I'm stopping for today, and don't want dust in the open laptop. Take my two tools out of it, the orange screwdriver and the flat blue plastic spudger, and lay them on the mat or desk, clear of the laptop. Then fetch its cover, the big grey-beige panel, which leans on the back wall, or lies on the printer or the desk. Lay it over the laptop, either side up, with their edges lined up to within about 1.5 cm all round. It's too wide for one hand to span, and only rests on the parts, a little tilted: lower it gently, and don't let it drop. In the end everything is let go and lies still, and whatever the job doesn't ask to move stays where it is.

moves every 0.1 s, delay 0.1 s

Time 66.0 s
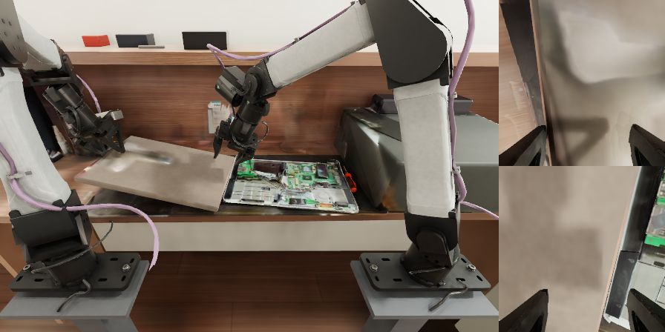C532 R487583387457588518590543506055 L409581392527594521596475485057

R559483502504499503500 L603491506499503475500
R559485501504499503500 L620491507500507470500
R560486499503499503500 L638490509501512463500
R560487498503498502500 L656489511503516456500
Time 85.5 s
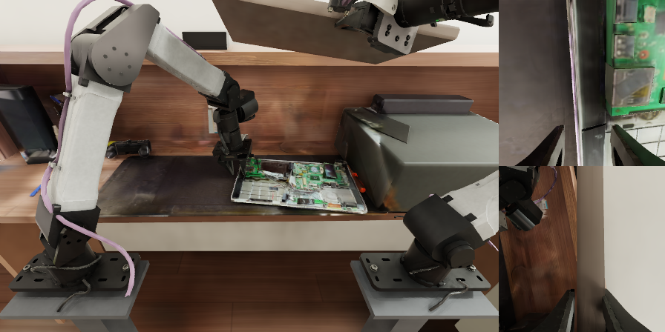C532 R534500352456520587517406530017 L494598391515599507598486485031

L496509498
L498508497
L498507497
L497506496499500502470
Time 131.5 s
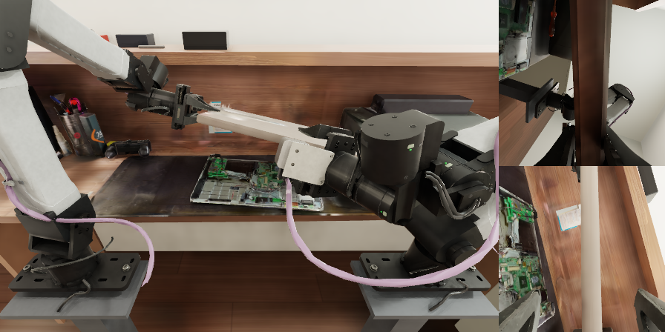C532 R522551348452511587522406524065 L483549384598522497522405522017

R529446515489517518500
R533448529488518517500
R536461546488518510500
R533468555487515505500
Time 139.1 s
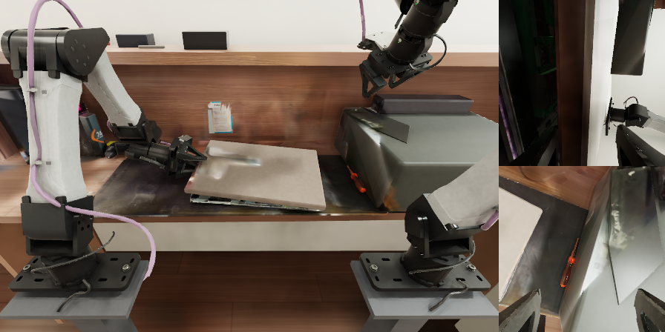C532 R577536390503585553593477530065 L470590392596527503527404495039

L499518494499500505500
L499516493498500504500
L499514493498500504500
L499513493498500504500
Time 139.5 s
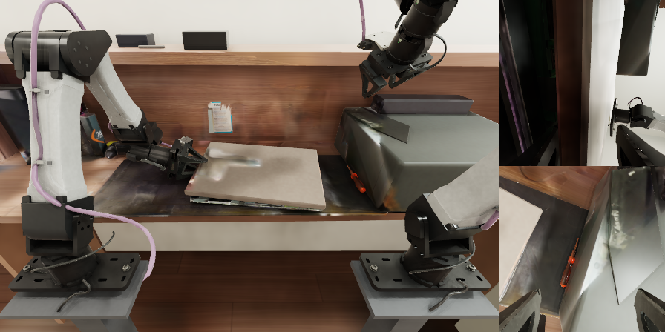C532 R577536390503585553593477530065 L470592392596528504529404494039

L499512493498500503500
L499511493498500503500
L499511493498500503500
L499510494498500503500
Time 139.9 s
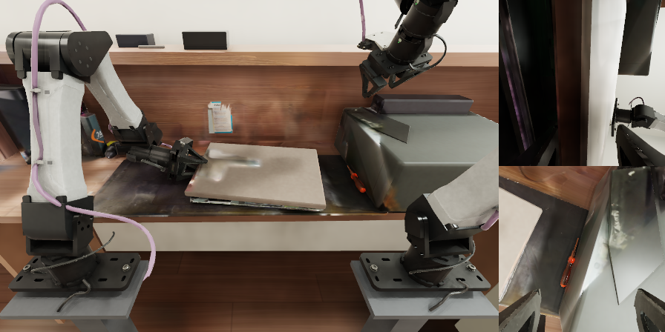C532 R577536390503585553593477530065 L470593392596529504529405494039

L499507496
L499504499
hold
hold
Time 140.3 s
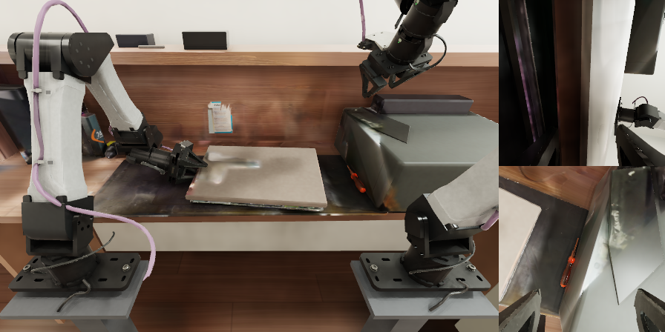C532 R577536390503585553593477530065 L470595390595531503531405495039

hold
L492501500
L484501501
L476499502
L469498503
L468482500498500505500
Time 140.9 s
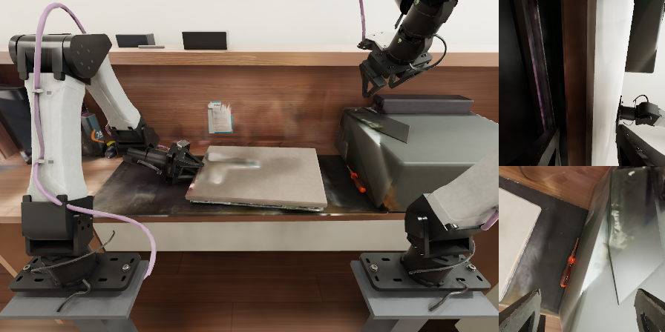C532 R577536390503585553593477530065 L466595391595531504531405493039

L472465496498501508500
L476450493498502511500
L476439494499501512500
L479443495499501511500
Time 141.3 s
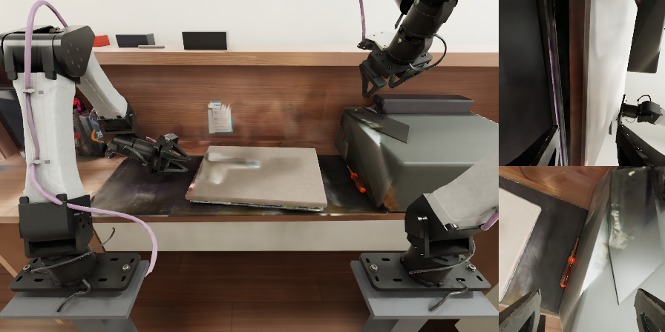C532 R577536390503585553593477530065 L458590392593537504537407495039

L481454493498500510500
L488473491496500506500
L493483491496500504500
L496487495497500502500
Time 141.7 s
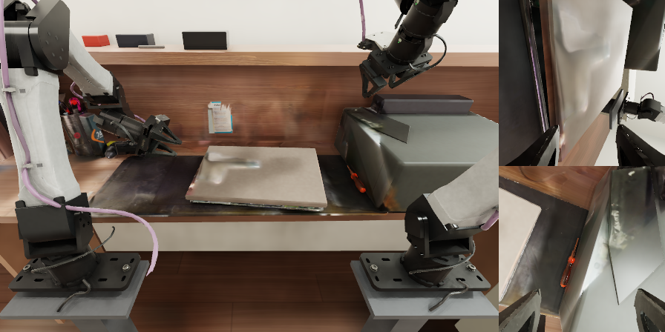C532 R577536390503585553593477530065 L452577392589546503546411494039

L497487498
L497487501
L497487501
L498488502
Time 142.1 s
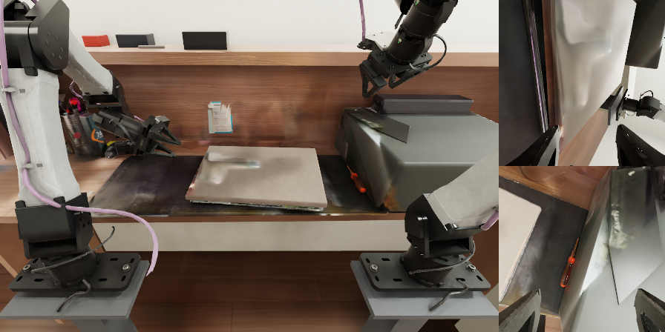C532 R577536390503585553593477530065 L452577391588547501547412496039

L498491501
L499495500
hold
hold
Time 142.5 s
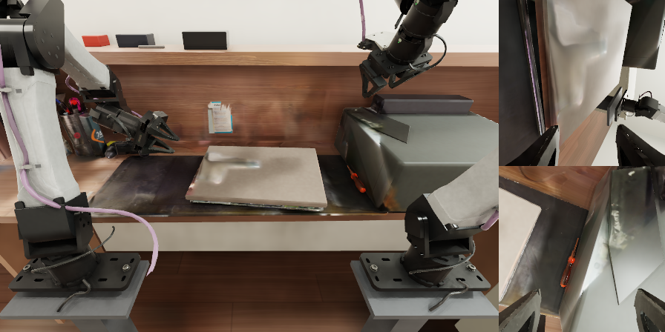C532 R577536390503585553593477530065 L451574391588547503547412495039

hold
hold
hold
hold
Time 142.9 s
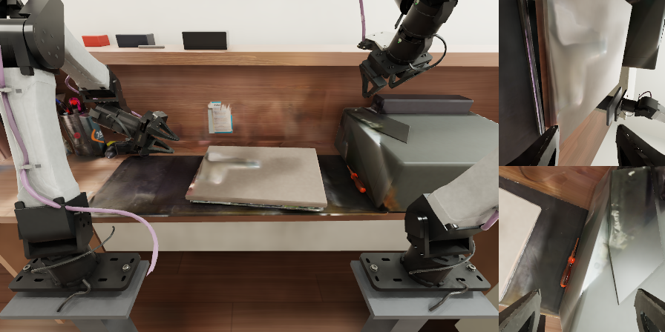C532 R577536390503585553593477530065 L451574391588547503547412495039

hold
hold
hold
hold
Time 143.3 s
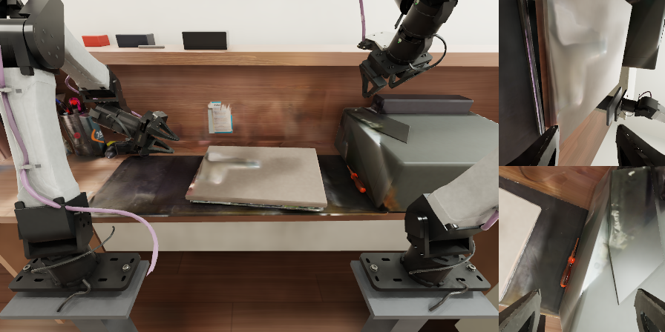C532 R577536390503585553593477530065 L451574391588547503547412495039

hold
hold
hold
hold
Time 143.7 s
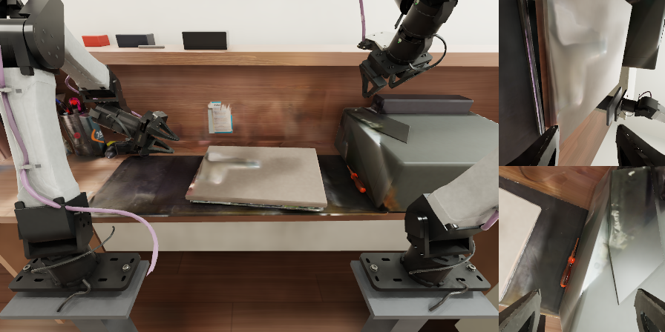C532 R577536390503585553593477530065 L451574391588547503547412495039

done
